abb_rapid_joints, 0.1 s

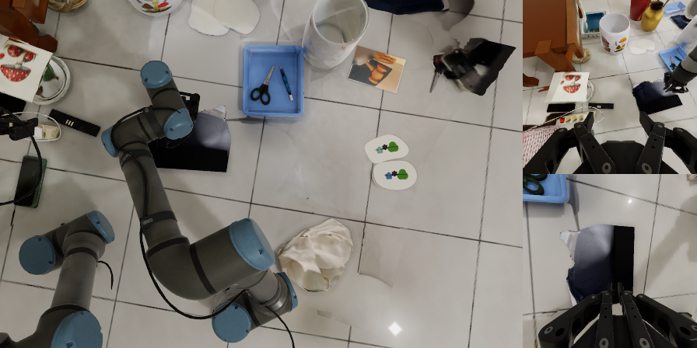R joints -45 -118 -80 -83 98 119, 505 60 146, -25 -7 -97, -94 -24 26, 14. L joints -45 -54 -111 -85 73 41, 372 372 421, 47 2 -88, 1 -100 -2, 87. Camera 346 -280 1342, 9 3 -100, 32 -95 0
T_ROB_R: MoveAbsJ [-45.1,-118.2,-80.3,-83.0,98.0,119.4], vmax, fine, tool0;
T_ROB_R: g_MoveTo 14.2;
T_ROB_L: MoveAbsJ [-44.8,-53.9,-110.8,-84.5,72.7,41.3], vmax, fine, tool0;
T_ROB_L: g_MoveTo 87.4;

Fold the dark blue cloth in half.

T_ROB_R: MoveAbsJ [-47.0,-126.1,-73.6,-93.0,103.2,115.9], vmax, fine, tool0;
T_ROB_R: g_MoveTo 27.0;
